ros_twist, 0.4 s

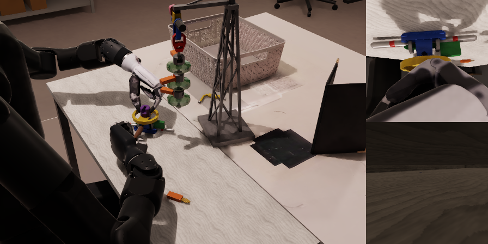R 335 28 37, 73 65 -22, -66 75 2, 13, tips 6 98 169, 9 137 177, -12 101 122, -23 102 121, -37 101 123. L 392 88 69, -58 -64 -50, 71 -70 7, 26, tips 29 108 163, 31 158 167, 30 111 106, 50 114 101, 65 118 97. Camera 47 -779 683, 39 72 -58, 88 -48 -1

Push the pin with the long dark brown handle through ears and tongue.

right_twist: {linear: {x: 0.014, y: 0.012, z: 0.001}, angular: {x: 0.00, y: 0.00, z: 0.00}}
right_gripper: {position: 0.001}
right_thumb: {thumb_x: 0.000, thumb_y: 0.000, thumb_z: 0.000}
right_index: {index_x: 0.000, index_y: 0.000, index_z: 0.000}
right_middle: {middle_x: 0.000, middle_y: 0.000, middle_z: 0.000}
right_ring: {ring_x: 0.000, ring_y: 0.000, ring_z: 0.000}
right_little: {little_x: 0.000, little_y: 0.000, little_z: 0.000}
left_twist: {linear: {x: 0.000, y: 0.001, z: 0.000}, angular: {x: 0.00, y: 0.00, z: 0.00}}
left_gripper: {position: 0.009}
left_thumb: {thumb_x: 0.000, thumb_y: 0.000, thumb_z: 0.000}
left_index: {index_x: 0.000, index_y: 0.000, index_z: 0.000}
left_middle: {middle_x: 0.000, middle_y: 0.000, middle_z: 0.000}
left_ring: {ring_x: 0.000, ring_y: 0.000, ring_z: 0.000}
left_little: {little_x: 0.000, little_y: 0.000, little_z: 0.000}
